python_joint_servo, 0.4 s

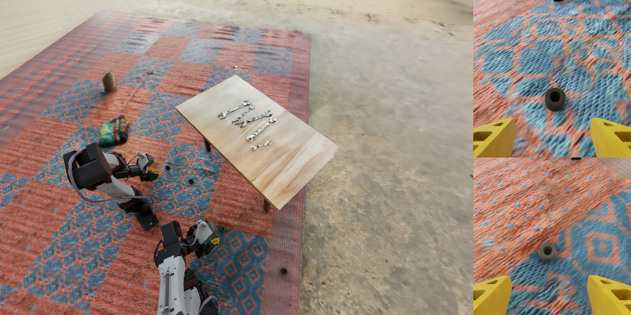R joints 71 62 23 -35 49 66, 175 -92 82, 77 -7 -64, -6 -100 4, 57. L joints 80 85 23 -29 58 91, 166 359 46, 84 -15 -53, -18 -98 -1, 57. Camera 148 -276 909, 36 40 -84, 75 -67 0
right.servo_j([1.234, 1.089, 0.405, -0.603, 0.855, 1.149])
right.gripper.move(0.057)
left.servo_j([1.403, 1.480, 0.401, -0.501, 1.021, 1.589])
left.gripper.move(0.057)

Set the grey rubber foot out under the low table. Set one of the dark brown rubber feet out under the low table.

right.servo_j([1.221, 1.194, 0.330, -0.382, 0.924, 1.158])
left.servo_j([1.391, 1.485, 0.394, -0.492, 1.066, 1.564])
left.gripper.move(0.056)
